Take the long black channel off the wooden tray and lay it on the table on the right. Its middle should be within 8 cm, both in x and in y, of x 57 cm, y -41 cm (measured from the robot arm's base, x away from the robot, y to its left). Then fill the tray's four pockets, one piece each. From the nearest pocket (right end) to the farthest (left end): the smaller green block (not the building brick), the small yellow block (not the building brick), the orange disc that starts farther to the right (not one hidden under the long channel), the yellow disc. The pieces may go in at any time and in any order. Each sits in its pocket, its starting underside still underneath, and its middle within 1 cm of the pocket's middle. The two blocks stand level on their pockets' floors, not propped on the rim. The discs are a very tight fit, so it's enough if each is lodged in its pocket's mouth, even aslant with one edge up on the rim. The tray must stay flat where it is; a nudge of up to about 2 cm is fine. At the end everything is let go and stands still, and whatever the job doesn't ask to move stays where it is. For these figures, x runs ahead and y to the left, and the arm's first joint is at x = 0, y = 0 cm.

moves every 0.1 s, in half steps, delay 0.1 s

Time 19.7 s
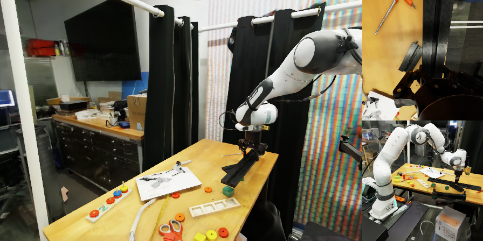C514 R596615474501600502579501438063e606490371

R554502540496492501490
R557512543496492501490
R559522543496490501490
R565530549496488501490
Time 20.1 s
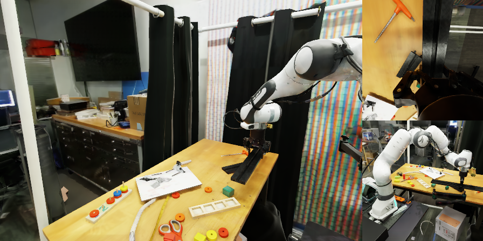C514 R605616481500600502582501442063e610495375

R553526538496492501490
R545546532496496501490
R535558525
R527564521
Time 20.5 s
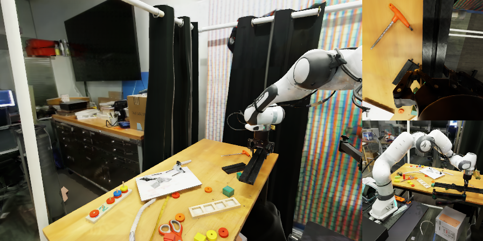C514 R613621486500600502583501445063e612501379

R522554516
R516546512
R511538509
R510534505
